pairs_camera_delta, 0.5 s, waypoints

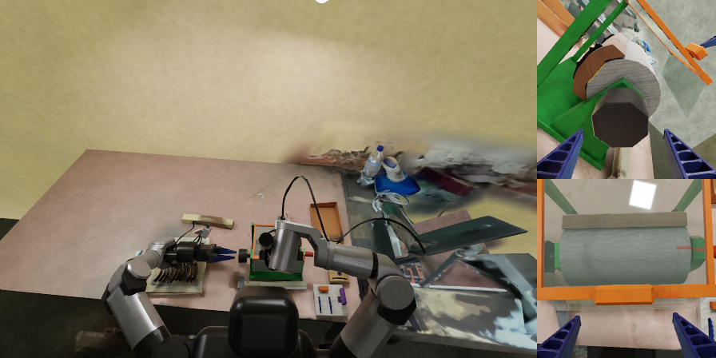R 41 279 887, -2 32 95, 100 3 2, 79. L -147 317 1037, 100 0 3, 3 -1 -100, 71. Camera 1077, 3 -70 -71

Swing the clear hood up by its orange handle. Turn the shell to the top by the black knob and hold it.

R: rotation rx=+0.0 ry=+0.1 rz=-0.1 grip=+1 | L: position x=+1 y=+4 z=+1 rotation rx=-0.8 ry=+0.4 rz=+1.1 grip=-1
